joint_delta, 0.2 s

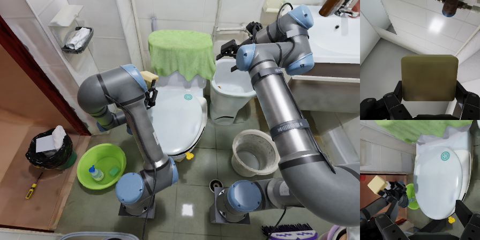R joints -79 -78 -94 -75 123 21, 471 -130 861, 22 59 -78, 0 -79 -61, 87. L joints -58 -131 -119 142 61 125, 467 213 771, 47 -27 84, 45 89 3, 77. Camera -179 28 1376, 56 2 -83, 6 -100 2

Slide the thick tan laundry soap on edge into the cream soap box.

L405511584511489619460
